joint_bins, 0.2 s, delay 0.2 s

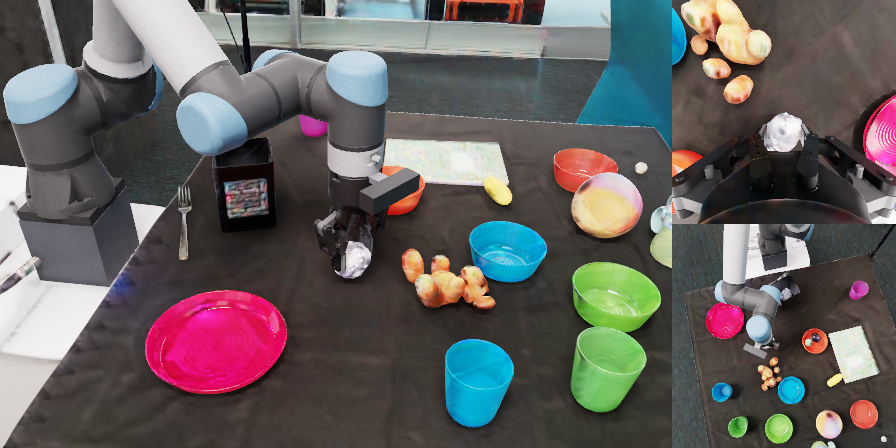R joints -209 -67 111 -134 -90 9, 540 -146 46, -1 1 -100, -62 -78 0, 47. Camera 616 -866 601, -12 81 -57, 99 14 0

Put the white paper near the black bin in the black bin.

128 124 126 134 128 128 20
